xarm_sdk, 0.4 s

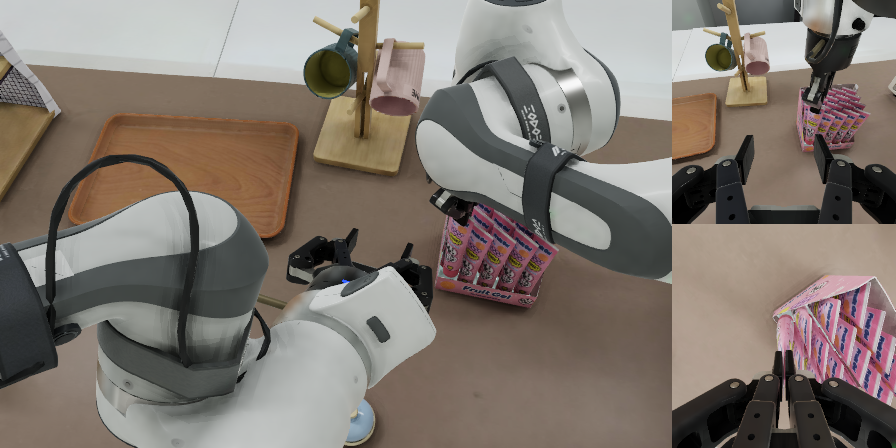R 498 -106 184, -1 -1 -100, 75 -66 0, 5. L 353 1 309, 85 -20 -49, -22 -98 2, 58. Camera 2 2 851, 57 7 -82, 12 -99 -1
right.set_servo_cartesian([498.1, -105.5, 184.4, 180.0, 1.0, 48.9])
right.set_gripper_position(48)
left.set_servo_cartesian([353.2, 1.5, 308.6, 178.2, -60.5, -11.2])
left.set_gripper_position(559)

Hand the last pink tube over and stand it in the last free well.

right.set_servo_cartesian([498.9, -104.3, 173.8, 179.8, 0.8, 48.9])
right.set_gripper_position(0)
left.set_servo_cartesian([353.3, 1.4, 308.7, 178.1, -60.5, -11.0])
left.set_gripper_position(567)
